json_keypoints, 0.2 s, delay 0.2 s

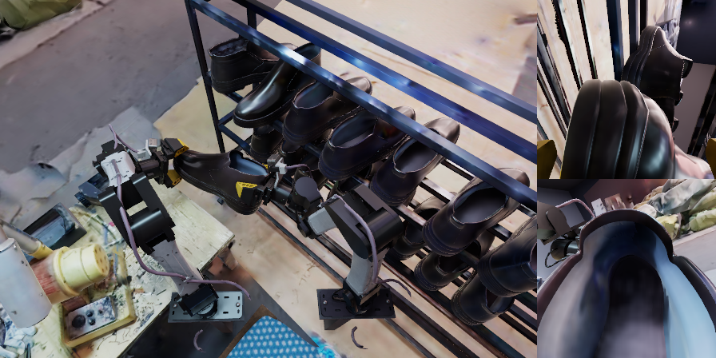R 313 89 188, 45 89 9, 82 -38 -42, 90. L 388 287 174, 54 -75 -38, 25 -28 93, 94. Camera -159 30 934, 53 0 -85, -2 -100 -1
{"right": {"points": [258.8, -17.1, 177.2, 267.7, 110.0, 211.3, 358.0, 68.9, 164.9]}, "left": {"points": [323.3, 377.7, 219.1, 402.3, 271.3, 226.5, 373.9, 303.5, 121.3]}}

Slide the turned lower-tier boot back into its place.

{"right": {"points": [262.7, -9.6, 196.9, 288.8, 107.9, 229.8, 346.2, 82.9, 202.9]}, "left": {"points": [312.3, 382.9, 225.8, 390.1, 275.6, 235.6, 363.1, 306.9, 129.4]}}
